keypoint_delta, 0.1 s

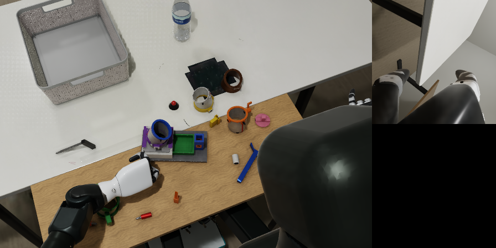R 503 990 621, 9 46 88, -39 -80 46, 62, tips -19 32 218, -12 107 212, -21 60 145, -42 70 137, -64 81 133. L -112 1056 430, 26 79 56, 93 -36 7, 12, tips 25 101 183, 18 135 181, 26 99 132, 45 106 120, 66 117 112. Camera 1107, 0 88 48, 100 0 0

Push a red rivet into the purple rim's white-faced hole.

R500500500502506497497495503t500501500i500500500 L501492503500504493522496497
